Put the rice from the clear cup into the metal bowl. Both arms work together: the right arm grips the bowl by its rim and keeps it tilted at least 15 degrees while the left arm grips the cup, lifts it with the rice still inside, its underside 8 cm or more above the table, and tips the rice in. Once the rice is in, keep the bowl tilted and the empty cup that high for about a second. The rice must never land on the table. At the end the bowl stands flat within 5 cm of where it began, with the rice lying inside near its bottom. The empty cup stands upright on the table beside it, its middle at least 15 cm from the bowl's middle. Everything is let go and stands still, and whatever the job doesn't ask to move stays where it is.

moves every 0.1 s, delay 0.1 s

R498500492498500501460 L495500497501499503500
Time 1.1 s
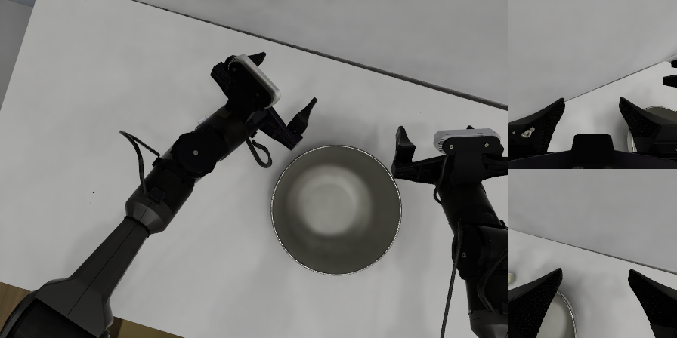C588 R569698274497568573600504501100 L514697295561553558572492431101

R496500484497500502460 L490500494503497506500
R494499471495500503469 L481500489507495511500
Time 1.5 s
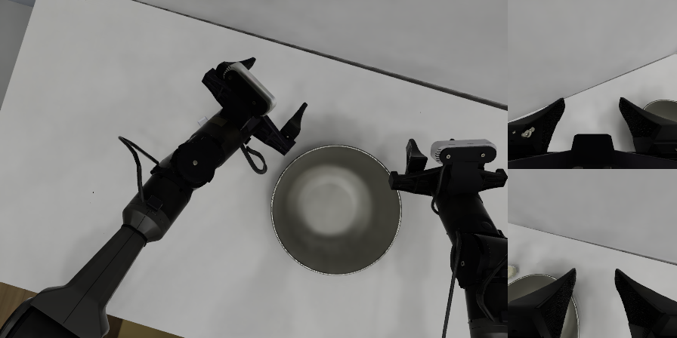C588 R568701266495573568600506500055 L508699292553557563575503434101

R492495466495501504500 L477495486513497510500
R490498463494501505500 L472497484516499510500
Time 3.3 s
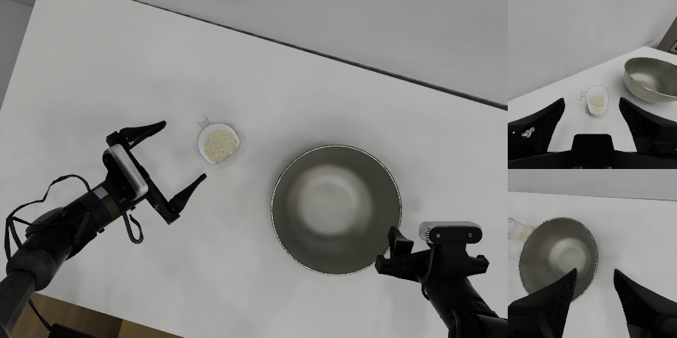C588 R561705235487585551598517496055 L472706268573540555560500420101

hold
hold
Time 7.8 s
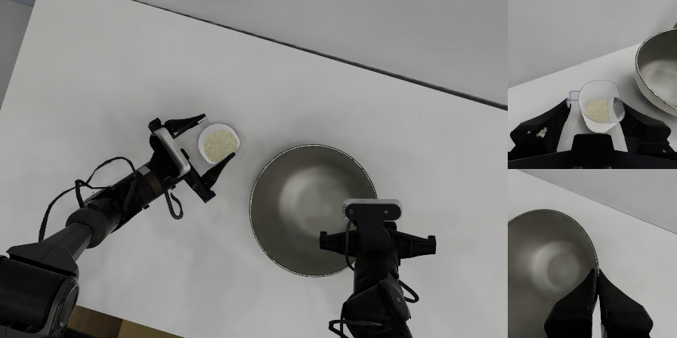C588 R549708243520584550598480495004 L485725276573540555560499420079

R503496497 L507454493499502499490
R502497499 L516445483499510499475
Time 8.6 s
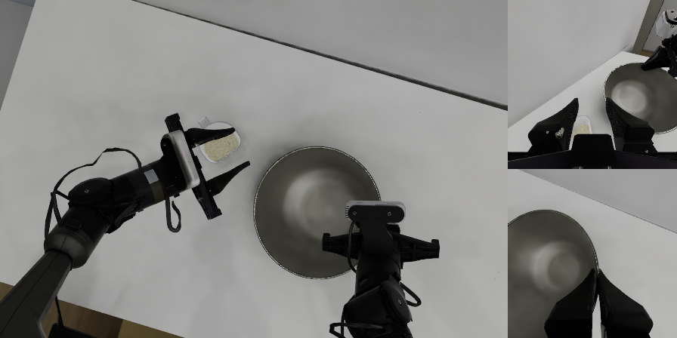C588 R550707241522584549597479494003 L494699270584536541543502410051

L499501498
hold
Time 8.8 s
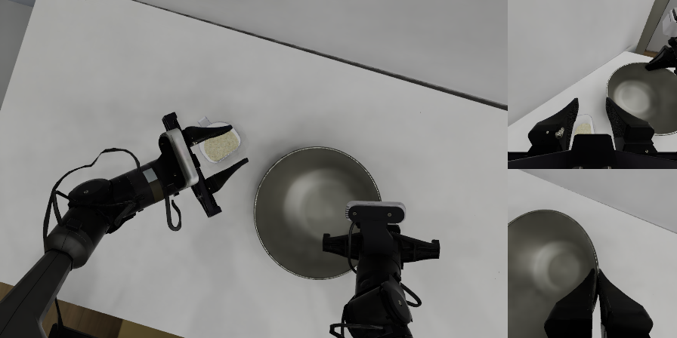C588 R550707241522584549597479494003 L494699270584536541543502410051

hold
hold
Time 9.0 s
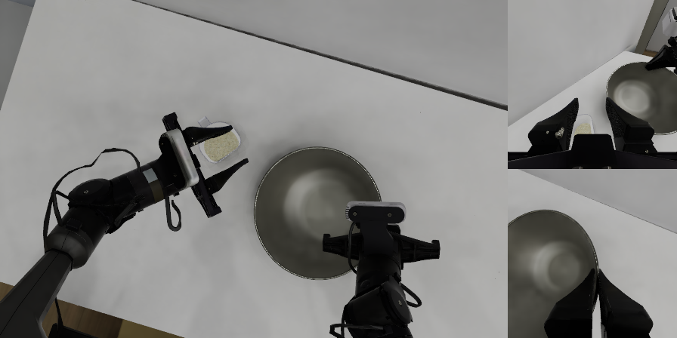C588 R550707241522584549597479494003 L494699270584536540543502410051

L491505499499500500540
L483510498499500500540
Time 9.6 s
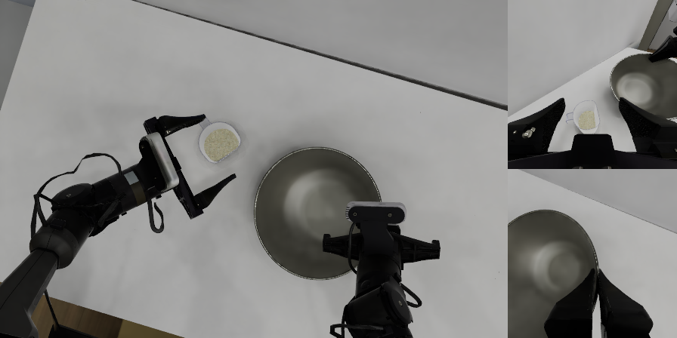C588 R550707241522584549597479494003 L483707269581539544547501412100

L485541508497486500500
L501542515498490499500
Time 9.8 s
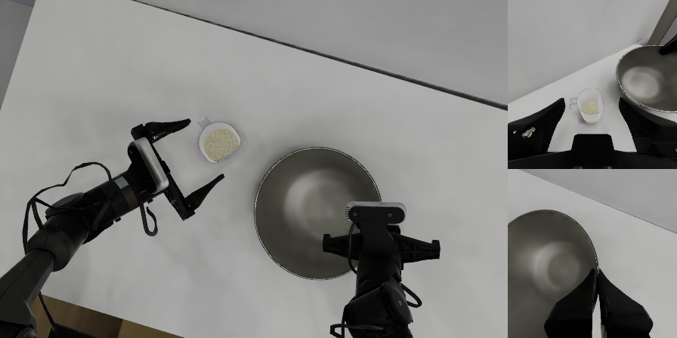C588 R550707241522584549598479494003 L480712269577540549554499416100

L514535517500495499500
L521527518
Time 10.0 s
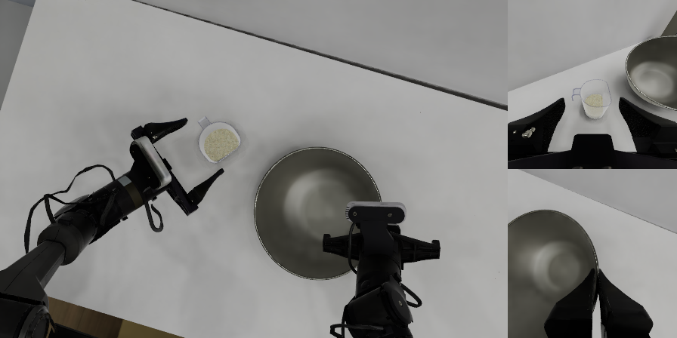C588 R550707241522584549598479494003 L480720271574542552558498419100

L519515515
L515508511
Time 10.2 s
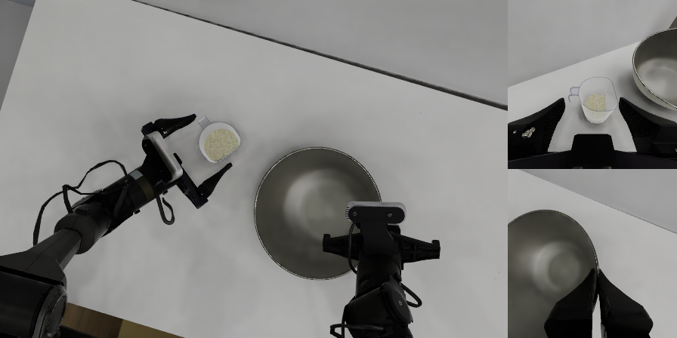C588 R550707241521584549598479494003 L484725275574542553559498419100

L508503506
L504502503
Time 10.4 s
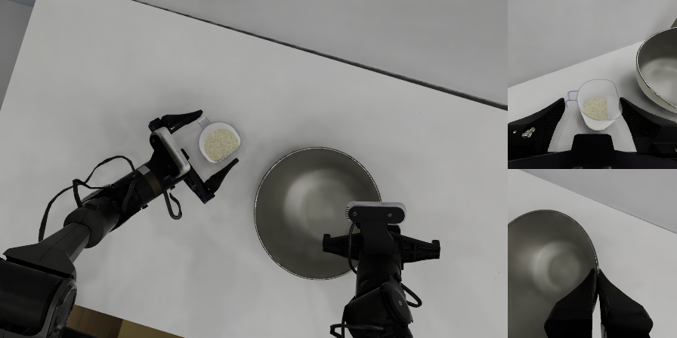C588 R550707241521584549598479494003 L485725276574541553559498419100

L502501501
hold
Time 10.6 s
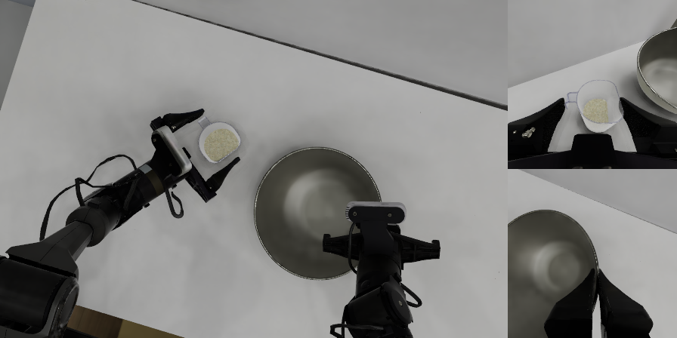C588 R550707241521584549598479494003 L485726276574541553559498419100

hold
L502501501501499499486
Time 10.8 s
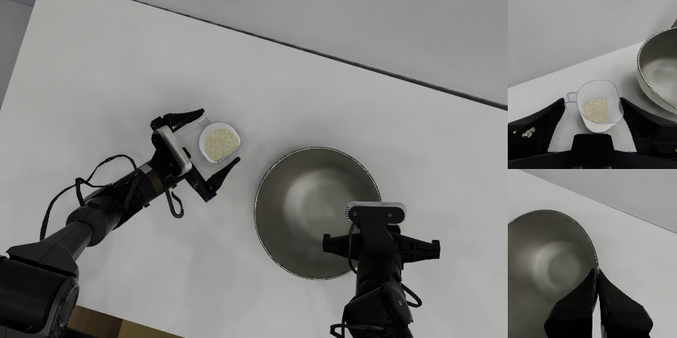C588 R550707241521584549598479494003 L486726276574541553559498419100

L503500502501498499486
L502500502501499499460
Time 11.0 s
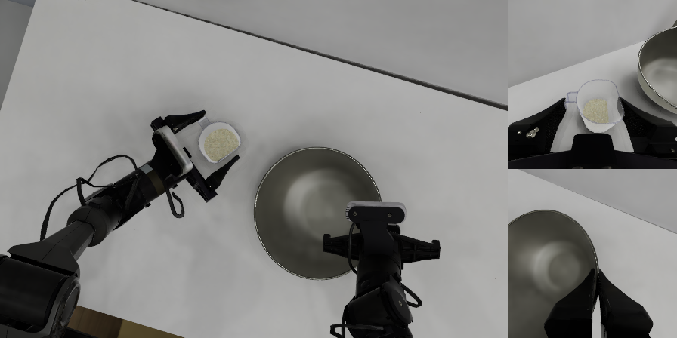C588 R550707241521584549598479494003 L486726276574541554559498420090

L501499501501499499464
L501499500501500499473
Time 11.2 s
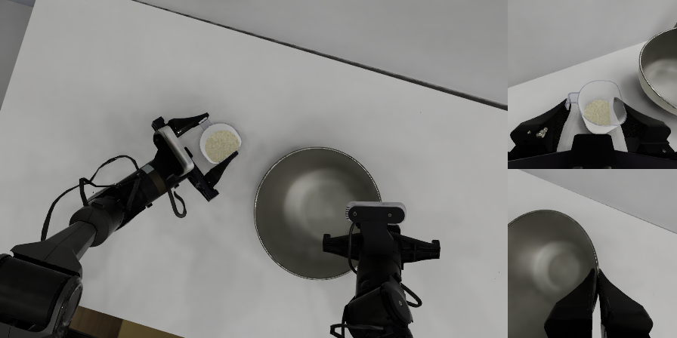C588 R550707241521584549598479494003 L486726277574540555560498420078

L501499500501500500473
L501499500500500500473
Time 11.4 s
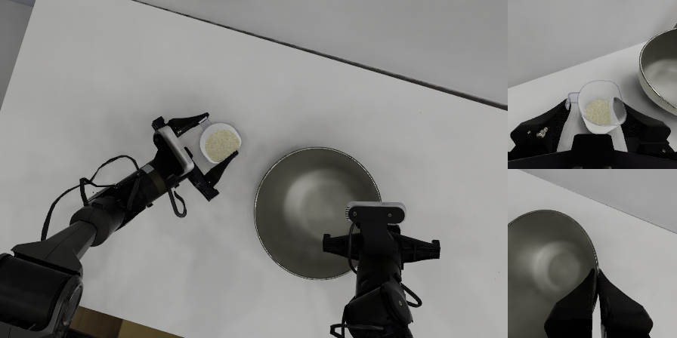C588 R550707241521584549598479494003 L486726277574540555560499420078

hold
hold
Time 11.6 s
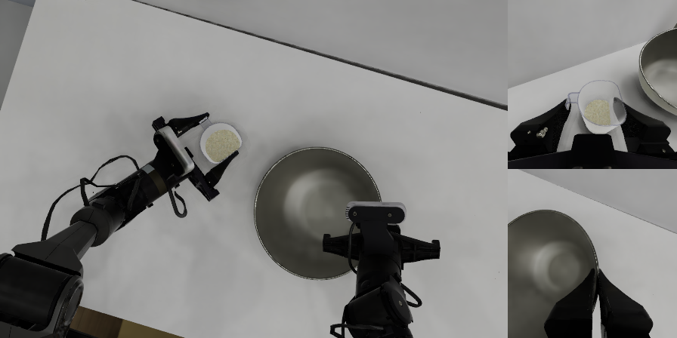C588 R550707241521584549598479494003 L486726277574540555560499420078

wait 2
L500491500
R499500501 L500483499
L502467497500501500490
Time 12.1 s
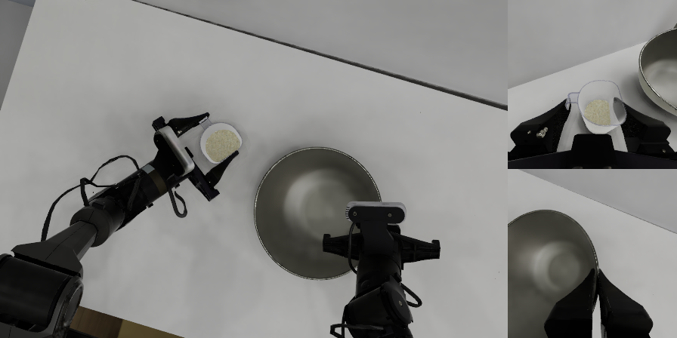C588 R550707241521584549598479494003 L486725277573540555560499420078

L505455493500503500490
L514446484499510500490
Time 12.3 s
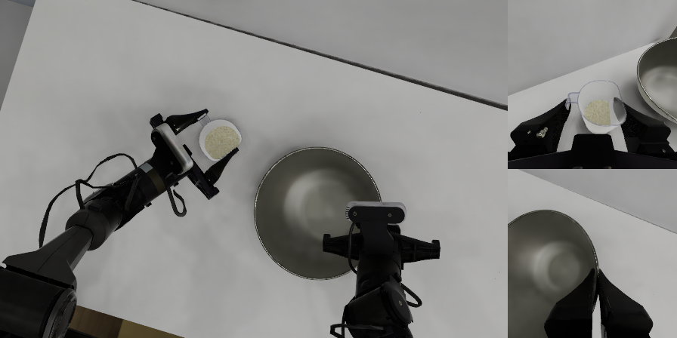C588 R550707241521584549598479494003 L487719278573539556561499421078

L522443476499517500490
L528452470503522499490
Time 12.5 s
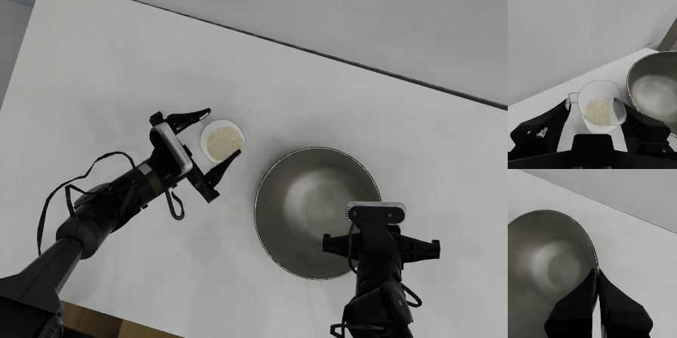C588 R550707241521584549598479494003 L490707274578538550554498416078

L532461468507525498490
L530474470513524499490
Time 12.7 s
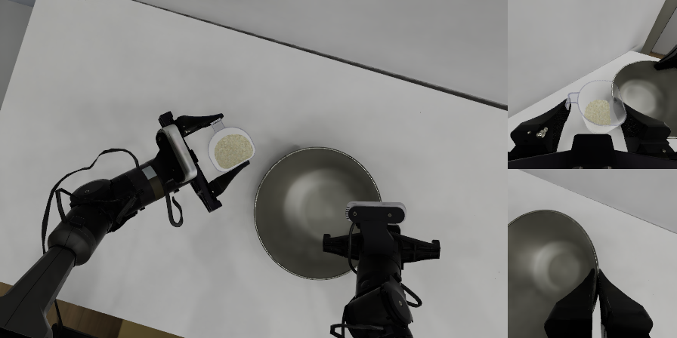C588 R550707241521584549598479494003 L495701270584536540542501409078

L528480473518523499490
L524484476523520499490
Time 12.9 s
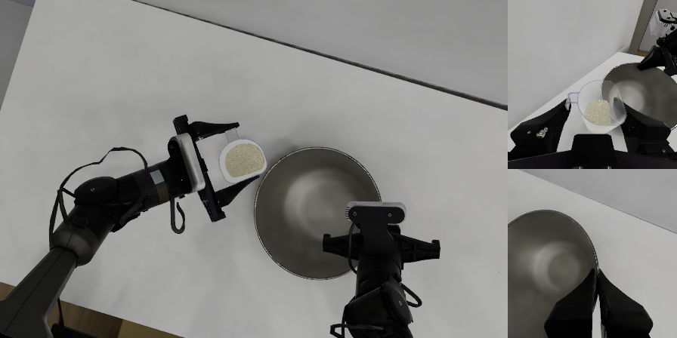C588 R550707241521584549598479494003 L499698266588534533533505406078

L523488478527518499490
L522494479529515500490
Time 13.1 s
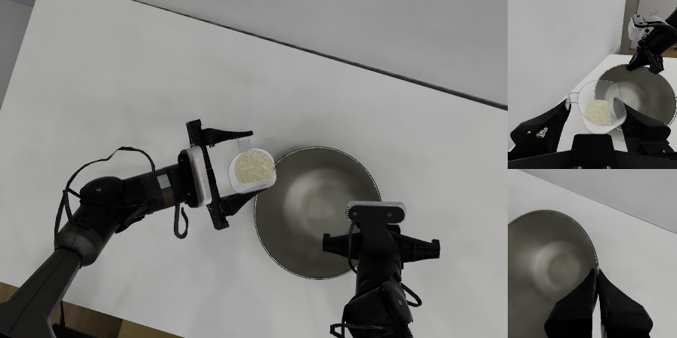C588 R550707241521584550598479494003 L503696262592529527523517404078

L521497480529512500490
L519498482527508500490
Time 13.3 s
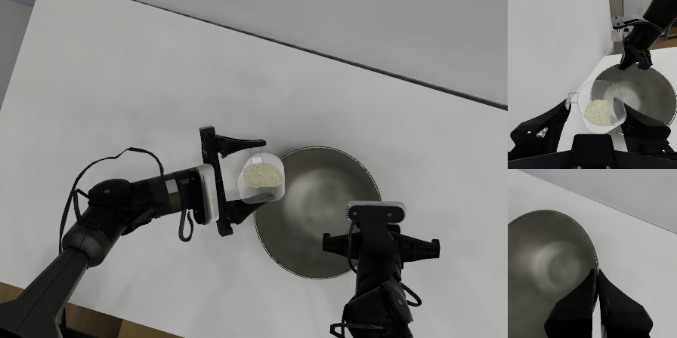C588 R550707242521584550598479494003 L507695259594525523514533407078

L518500483525506501490
L514501487520504501490
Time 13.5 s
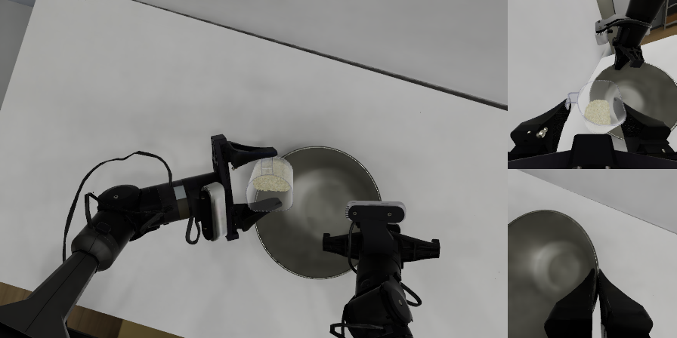C588 R550707242521584550598479494003 L511694255595522521508551414078

L511502490516502501490
L505502494509501500490
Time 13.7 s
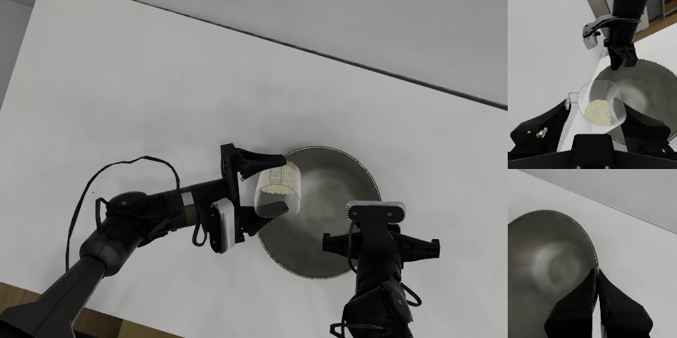C588 R550707242521584550598479494003 L513694253595521522505560420078

L502502497504500500490
hold
